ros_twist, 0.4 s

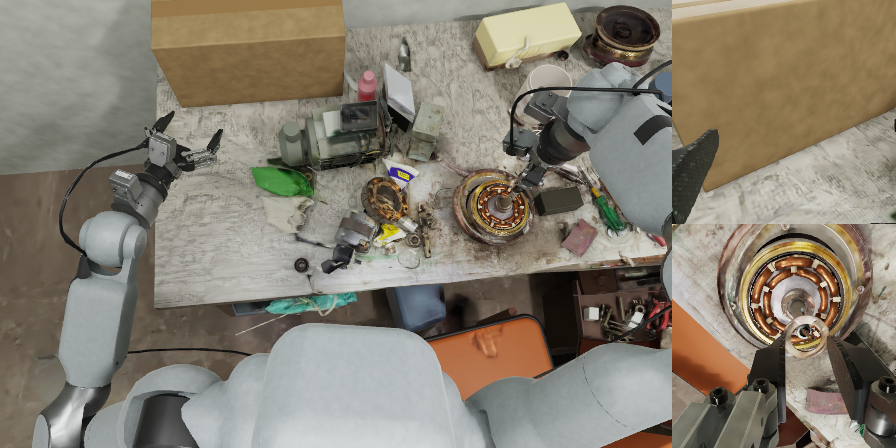R 450 -316 189, 0 0 -100, 88 -47 0, 29. L 538 319 182, 92 -28 -26, -29 -96 0, 100. Camera 57 22 1093, 30 1 -95, 8 -100 2

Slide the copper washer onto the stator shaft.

right_twist: {linear: {x: -0.003, y: -0.005, z: -0.014}, angular: {x: 0.03, y: 0.00, z: 0.01}}
right_gripper: {position: 0.025}
left_twist: {linear: {x: 0.000, y: 0.000, z: 0.000}, angular: {x: 0.00, y: 0.00, z: 0.00}}
left_gripper: {position: 0.100}
